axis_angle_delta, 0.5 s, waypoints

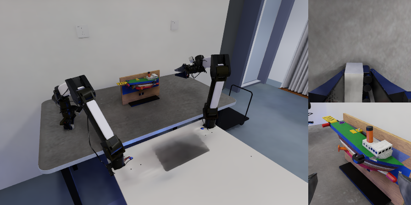R 343 -277 254, 56 80 -23, 82 -57 0, 87. L 410 456 16, 0 1 -100, -85 53 0, 27. Camera -577 430 666, 75 -43 -49, -50 -87 0

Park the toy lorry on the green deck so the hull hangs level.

right position: 0.5 4.7 -1.5; rotation: -0.22 -0.34 0.91 5.6; gripper: 7.0
left position: 0.2 -1.0 2.5; rotation: -0.50 -0.63 -0.60 1.3; gripper: 0.0
